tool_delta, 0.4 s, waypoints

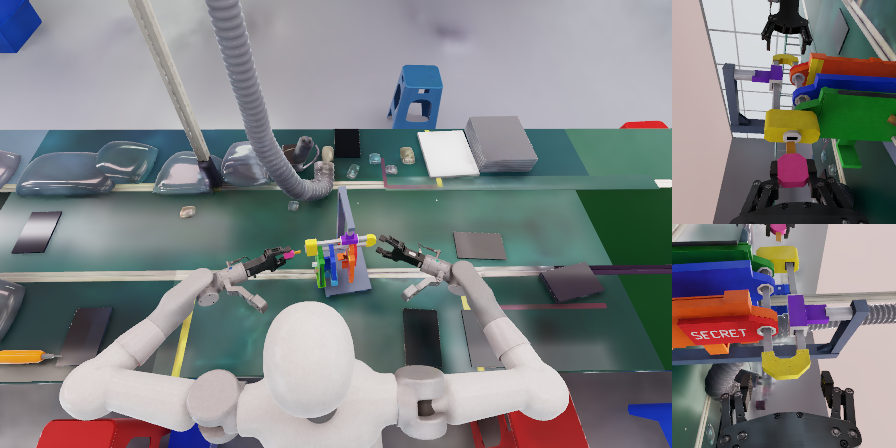R 163 975 561, -90 -2 43, 1 -100 -2, 70. L -136 975 527, 89 3 46, 3 99 -14, 27. Camera 1244, 1 84 55, 100 -2 0

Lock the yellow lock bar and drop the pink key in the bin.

R501497480495502498501 L520514492489504506473
